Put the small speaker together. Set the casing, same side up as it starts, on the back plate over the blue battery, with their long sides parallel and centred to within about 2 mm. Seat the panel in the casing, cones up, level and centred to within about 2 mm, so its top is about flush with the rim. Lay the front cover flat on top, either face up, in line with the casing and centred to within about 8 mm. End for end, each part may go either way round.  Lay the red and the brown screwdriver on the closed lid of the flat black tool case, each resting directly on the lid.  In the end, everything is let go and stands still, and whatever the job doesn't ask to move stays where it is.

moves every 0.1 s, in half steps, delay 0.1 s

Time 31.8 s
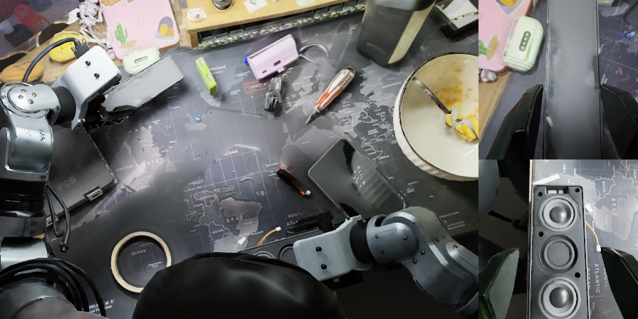C579 R521664247440579485475500597063e578617220 L458670304556575535555498416046e435635243

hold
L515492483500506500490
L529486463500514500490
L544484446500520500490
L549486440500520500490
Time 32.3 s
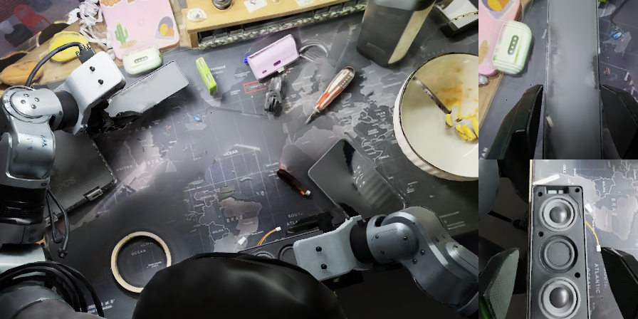C579 R521664247440579485475500597063e578617220 L461669301558575532551498414046e434636241

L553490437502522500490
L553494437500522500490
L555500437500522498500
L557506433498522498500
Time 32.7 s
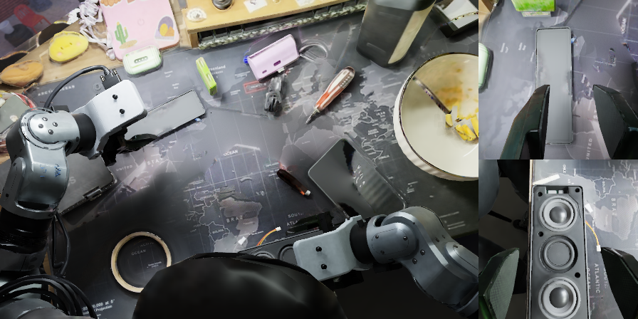C579 R521664247440579485475500597063e578617220 L469667290561575526540499408035e433637236

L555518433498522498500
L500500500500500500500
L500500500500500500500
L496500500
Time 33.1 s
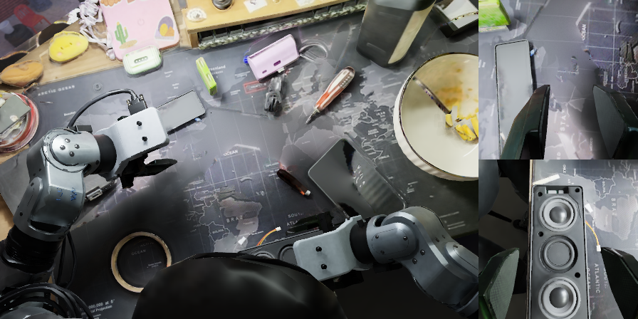C579 R521664247440579485475500597063e578617220 L474667284564574520532498405035e433638233

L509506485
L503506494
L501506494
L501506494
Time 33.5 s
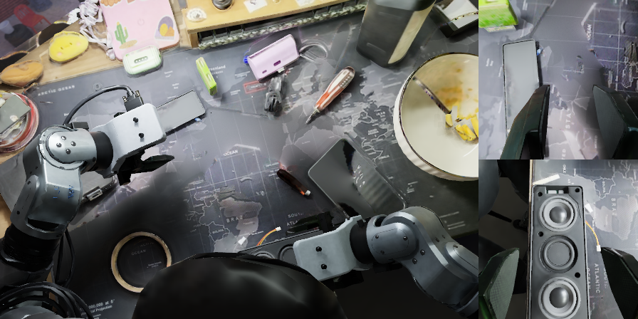C579 R521664247440579485475500597063e578617220 L474667284564574521532499405035e433638233

L487500509498494500526
L468494527498490500526
L457490538498486500515
L459488538498486500500
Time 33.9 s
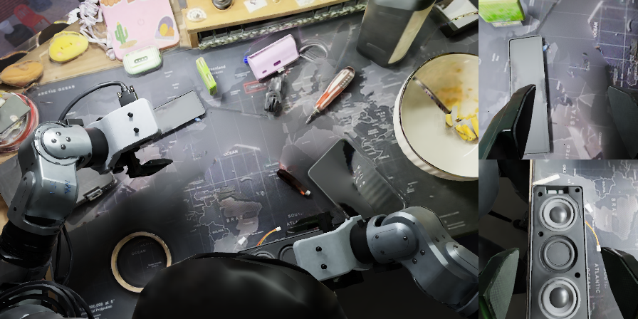C579 R521664247440579485475500597063e578617220 L471666286563575522535498406059e432637234

L466490529498488500500
L474492522498490500500
L481502518500494500500
L487508515500496500500
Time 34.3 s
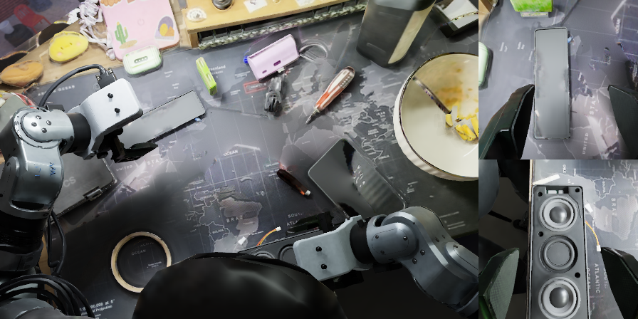C579 R521664247440579485475500597063e578617220 L466665291561575525541497409060e432636237

L491512513
L493510511
L495512508500498500500
L493512511500496502500
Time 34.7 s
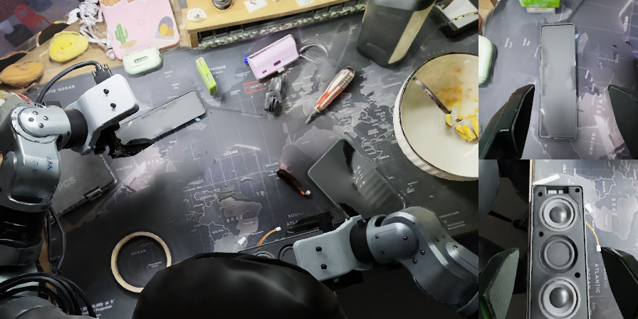C579 R521664247440579485475500597063e578617220 L465667293561575525542496409060e432636237

L495512510
L495508508
L497504506
L496502504
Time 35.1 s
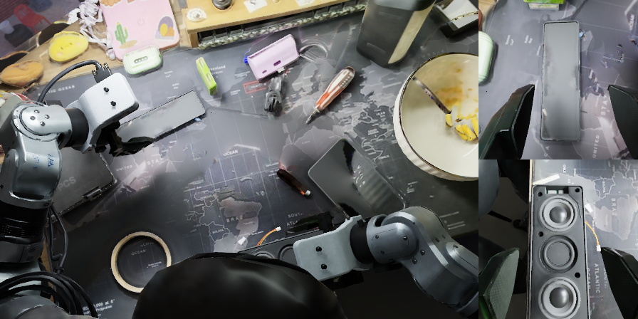C579 R521664247440579485475500597063e578617220 L465668293561575525543495410060e433636238

L496500504
L496500502
L496500502
hold
hold
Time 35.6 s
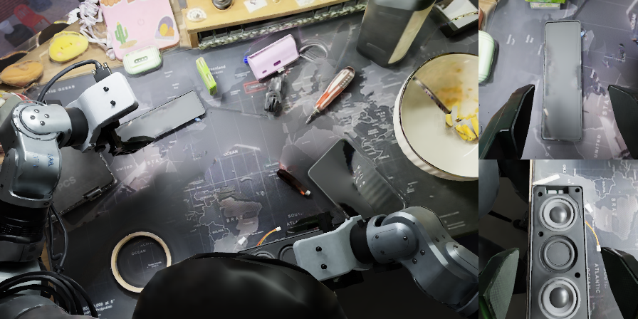C579 R521664247440579485475500597063e578617220 L465668294561575525543495410060e433636238

hold
hold
L502524504
L505546508502502500500
L506562505
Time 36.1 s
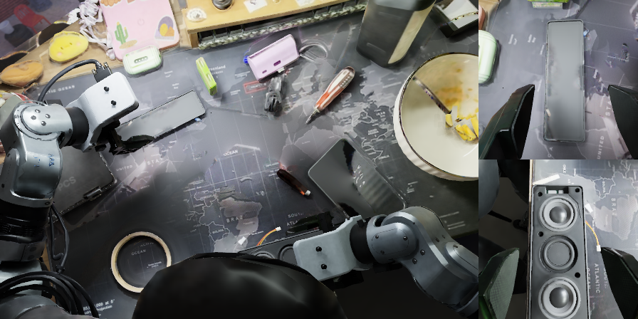C579 R521664247440579485475500597063e578617220 L465670295561575526543496410060e433637238

L506564505
L506552503
L504542502
L502522500500502500474
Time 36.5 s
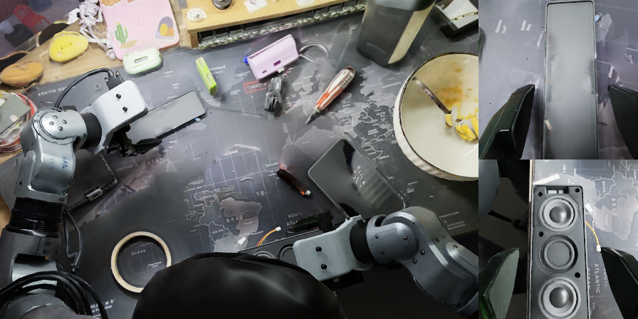C579 R521664247440579485475500597063e578617220 L466680296561575526543497410060e436639238

L502510498500502500474
L504504498498502500485
L504504496498502500489
L504504496498502500489
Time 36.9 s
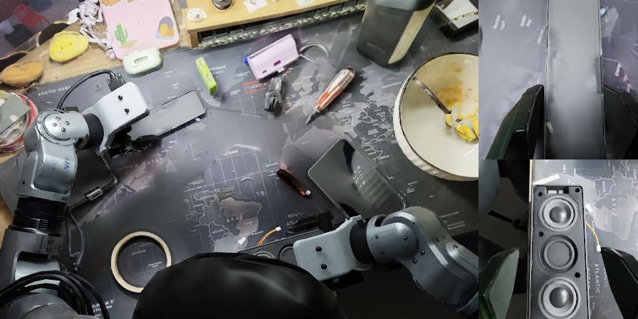C579 R521664247440579485475500597063e578617220 L466682296561575527543498410046e437640238

L504504496498500500489
L502482496
L502458496
L502438498
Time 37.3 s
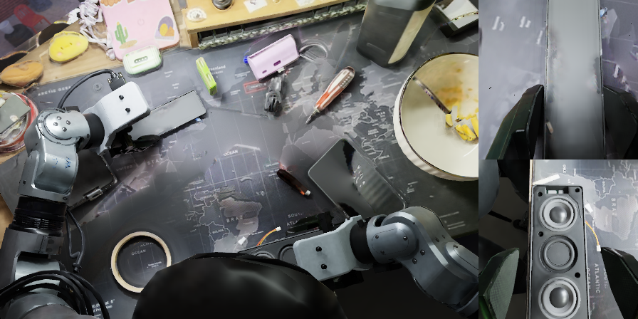C579 R521664247440579485475500597063e578617220 L466680296560575526543497410046e437639238

L500430500
L502450502
L504470504
L504488502
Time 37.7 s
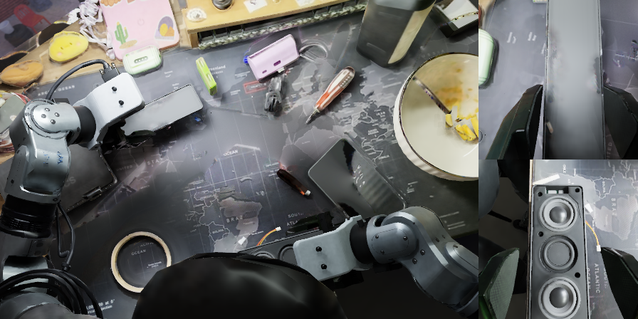C579 R521664247440579485475500597063e578617220 L465672295559576526543498410046e434637239

L502490502
L502492502
L500492502
L500494502
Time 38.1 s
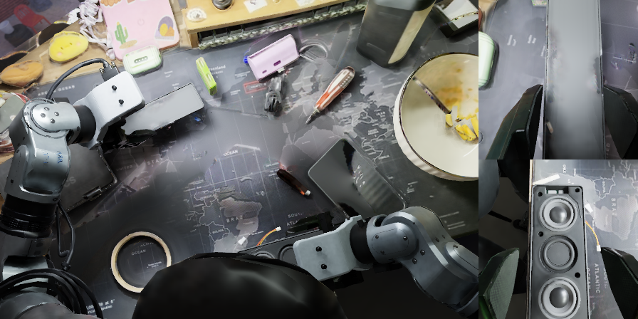C579 R521664247440579485475500597063e578617220 L466671296560576526543497410046e434637239

L500496502
hold
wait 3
L511484485500506500490
L524468472500510500490
